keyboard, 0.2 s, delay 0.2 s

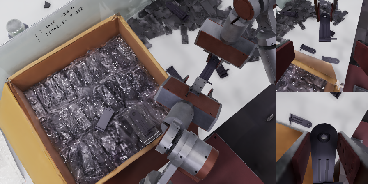R 241 861 377, 1 100 0, 84 -1 -54, 29. L 167 785 267, 37 71 60, 85 0 -53, 69. Base. Camera 1102, 0 95 30, 100 0 0

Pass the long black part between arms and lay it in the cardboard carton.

R> x29 L> d21 f35 w30
